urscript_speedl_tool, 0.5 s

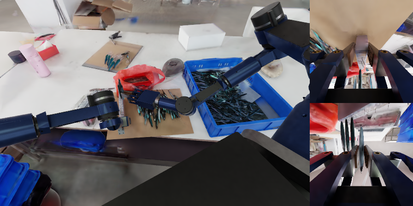R -150 523 532, -88 17 44, -44 0 -90, 11. L -165 630 433, -11 81 57, -98 0 -18, 24. Base. Head -27 48. Camera 683, 0 74 67, 100 0 0

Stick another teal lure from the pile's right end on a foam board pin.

speedl(in_tool([0.012, 0.007, 0.013, 0.02, 0.00, 0.01]), a=5) # right
rq_move(255) # right
speedl(in_tool([0.000, 0.000, 0.000, 0.00, 0.00, 0.00]), a=5) # left
rq_move(190) # left
set_base([0.000, 0.000, 0.000])
set_head([0.00, 0.00])
